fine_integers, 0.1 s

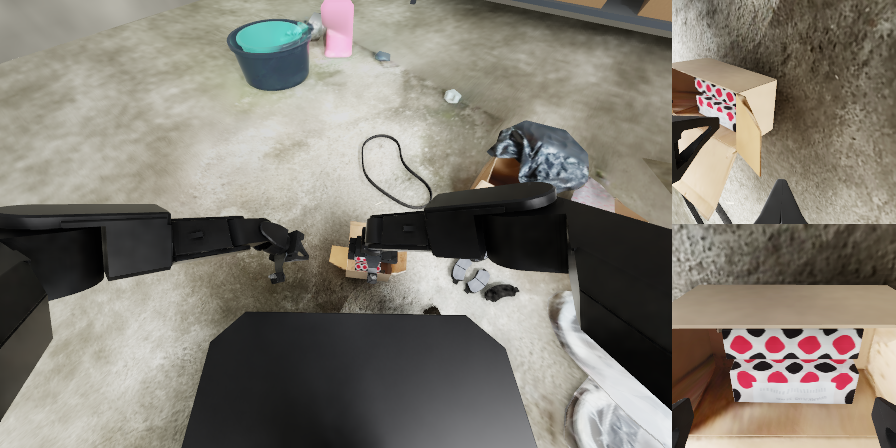R 501 -67 90, 6 -4 -100, 11 99 -3, 98. L 474 135 156, -2 -58 -82, 1 82 -58, 0. Base. Camera 216 27 773, 51 3 -86, 2 -100 -2
50078,-6671,8956,1702,30764,-521,9832,47427,13516,15629,-234,-29822,9468,0,0,0,0

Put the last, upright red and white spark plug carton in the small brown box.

49870,-7114,13006,1698,31152,-536,10000,47431,13512,15638,-216,-29828,9467,0,0,0,1
